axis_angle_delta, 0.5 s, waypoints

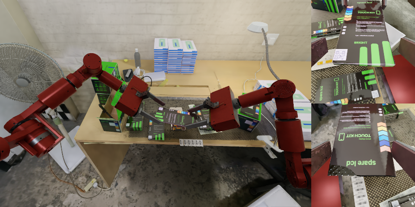R 491 -136 162, 18 74 -65, 97 -24 -1, 78. L 522 -13 167, -19 -81 -56, -97 23 0, 94. Base. Head 0 45. Camera 111 1 629, 71 0 -71, 0 -100 -1

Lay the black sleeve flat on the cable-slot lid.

right position: -0.3 -2.4 0.0; rotation: 0.23 -0.33 0.91 0.4; gripper: 3.7
left position: 0.1 0.6 1.6; rotation: -0.11 0.06 0.99 3.1; gripper: 9.4
base: 0.0 0.0 0.0
head: 0.0 -0.2
